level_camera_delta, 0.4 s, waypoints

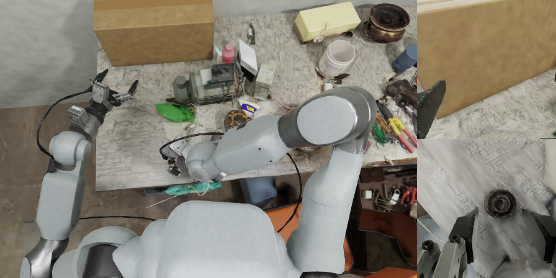R -98 1046 248, -31 93 21, 56 0 83, 46. L -259 911 502, 35 26 90, 93 0 -37, 100. Camera 1093, 1 95 30, 100 -2 0

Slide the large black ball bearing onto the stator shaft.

R494519506500500500499
